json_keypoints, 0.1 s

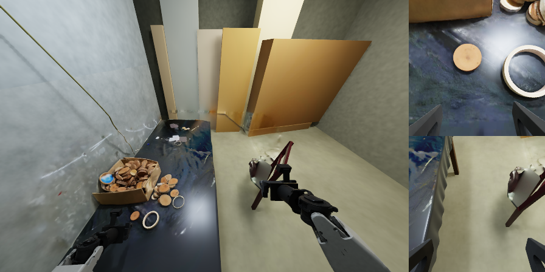R 450 -242 374, 79 0 -61, -1 -100 0, 89. L 365 488 105, 59 2 -81, 4 -100 1, 68. Base. Camera 152 61 854, 81 0 -58, 0 -100 0
{"right": {"points": [355.1, -241.3, 447.3, 450.3, -187.3, 373.8, 449.6, -296.3, 373.6]}, "left": {"points": [293.9, 486.3, 201.5, 366.8, 444.3, 105.3, 363.2, 532.2, 104.5]}, "base": [0.0, 0.0, 0.000]}

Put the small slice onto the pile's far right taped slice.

{"right": {"points": [355.2, -241.3, 447.3, 450.4, -187.4, 373.9, 449.6, -296.4, 373.7]}, "left": {"points": [297.9, 492.7, 199.9, 371.5, 451.3, 103.7, 367.3, 540.2, 103.4]}}
